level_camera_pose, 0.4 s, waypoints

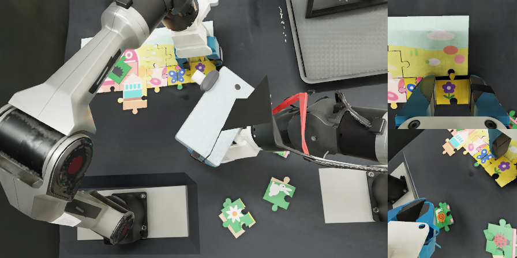R -95 644 110, -66 74 10, 47 31 83, 0. L -93 680 299, 3 99 10, 100 -3 4, 51. Camera 703, -16 96 21, 99 16 0
R476661277434574510547531583000 L477670325503599510600497504051

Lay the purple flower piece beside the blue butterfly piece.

L477671325502600509600497504046
